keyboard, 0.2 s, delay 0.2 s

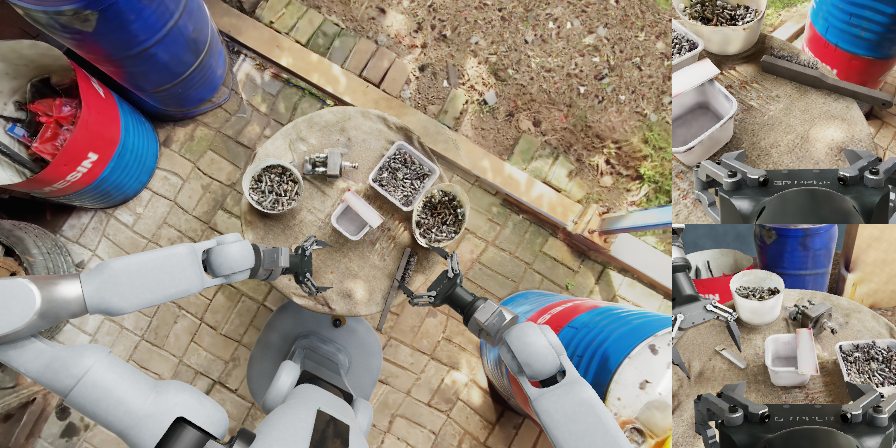R 162 848 -19, -58 61 53, 68 0 74, 101. L -14 965 -37, 70 71 -8, 3 -14 -99, 102. Camera 1047, -1 100 7, 100 1 0

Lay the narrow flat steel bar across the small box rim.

L> a35 f10 w15 i2 q3 j5
